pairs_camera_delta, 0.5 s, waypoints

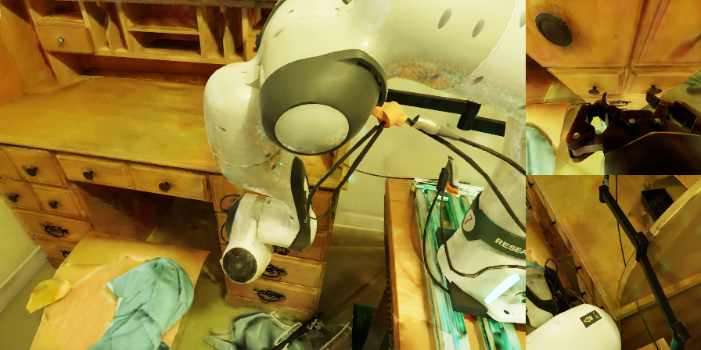R 10 196 933, 15 7 99, 98 13 -16, 84. Camera 509, 0 -79 -61

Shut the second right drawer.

position x=-2 y=+5 z=-35 rotation rx=+0.5 ry=+0.7 rz=-0.2 grip=+1
